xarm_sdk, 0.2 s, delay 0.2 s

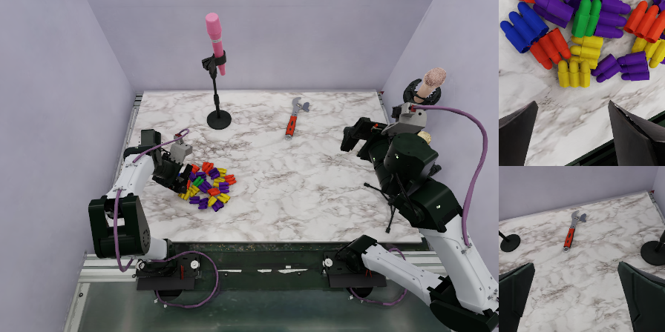R 242 -251 403, 99 -4 -15, -7 -98 -18, 87. L 258 292 81, 25 -31 -92, -52 -84 14, 70. Camera -174 46 947, 51 -1 -86, -1 -100 0
right.set_servo_cartesian([242.4, -250.7, 403.2, -130.1, -76.4, -53.2])
right.set_gripper_position(850)
left.set_servo_cartesian([258.1, 292.0, 80.8, 171.3, -21.9, -28.5])
left.set_gripper_position(687)

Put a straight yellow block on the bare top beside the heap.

right.set_servo_cartesian([242.3, -250.7, 403.4, -129.9, -76.4, -53.3])
left.set_servo_cartesian([256.2, 290.2, 77.8, 169.6, -21.8, -28.1])
left.set_gripper_position(677)
